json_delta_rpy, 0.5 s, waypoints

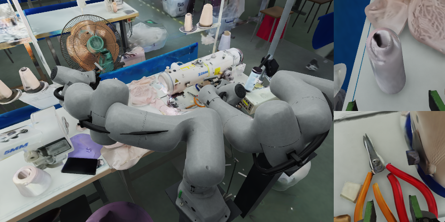R 434 -138 24, 71 -4 -71, -7 -100 -1, 43. L 760 328 75, 18 -69 -70, -97 -25 0, 82. Camera -270 553 877, 61 -37 -70, -53 -85 0

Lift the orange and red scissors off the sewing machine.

{"right": {"position": {"x": 3.4, "y": -1.0, "z": -4.5}, "rotation": {"roll": -0.3, "pitch": -0.1, "yaw": 0.3}, "grip": 0.00}, "left": {"position": {"x": -103.3, "y": -12.0, "z": 105.4}, "rotation": {"roll": -0.3, "pitch": -0.1, "yaw": -3.5}, "grip": 0.71}}
